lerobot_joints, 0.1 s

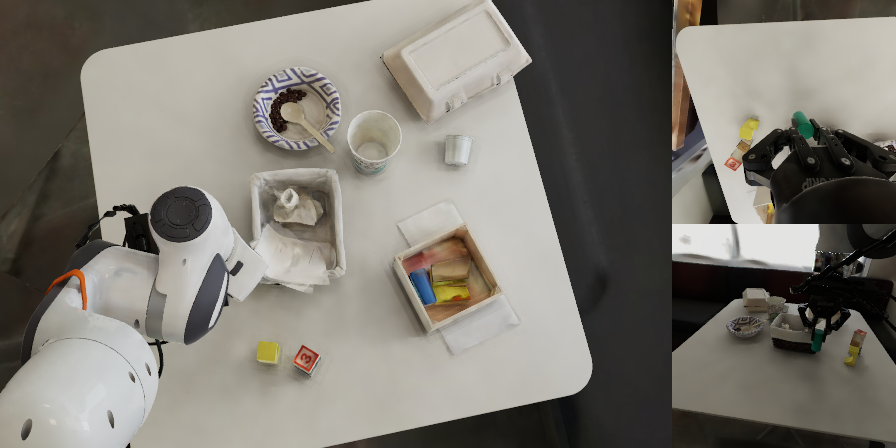R joints 18 -1 -16 -152 -1 152 68, 420 12 117, -1 0 -100, 92 40 -1, 29. Camera 249 -211 1311, 23 6 -97, 25 -97 0
{"j1.pos": 17.6, "j2.pos": -0.6, "j3.pos": -16.2, "j4.pos": -152.2, "j5.pos": -0.5, "j6.pos": 151.6, "j7.pos": 67.9, "grip.pos": 33}

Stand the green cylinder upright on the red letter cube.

{"j1.pos": 14.2, "j2.pos": -9.9, "j3.pos": -18.3, "j4.pos": -158.9, "j5.pos": -6.6, "j6.pos": 149.7, "j7.pos": 67.4, "grip.pos": 18}
